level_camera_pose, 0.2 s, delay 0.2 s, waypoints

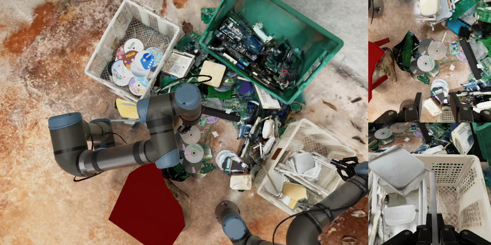R 742 1223 -154, -56 77 32, 50 0 87, 10. L 18 981 33, 5 98 -22, 64 14 76, 44. Camera 1482, -1 100 4, 100 1 0
R685806212444577532550500587010 L505745258505598478564514576044

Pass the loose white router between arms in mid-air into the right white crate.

R685806212444577531549501587048 L505745258505598479563513577044
